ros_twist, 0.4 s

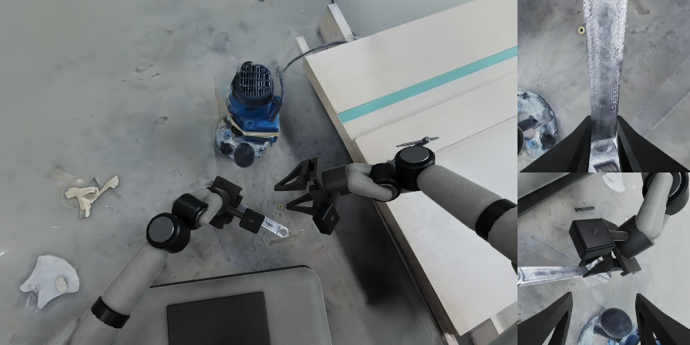R 334 -156 295, -3 80 -59, 60 49 63, 52. L 358 -64 142, 7 -45 -89, -80 51 -32, 20. Camera 182 8 978, 29 -16 -94, -13 -98 13

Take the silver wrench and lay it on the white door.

right_twist: {linear: {x: 0.030, y: 0.128, z: -0.013}, angular: {x: 0.92, y: 0.14, z: -0.39}}
right_gripper: {position: 0.050}
left_twist: {linear: {x: 0.035, y: 0.101, z: 0.154}, angular: {x: -1.24, y: -0.21, z: -0.01}}
left_gripper: {position: 0.000}
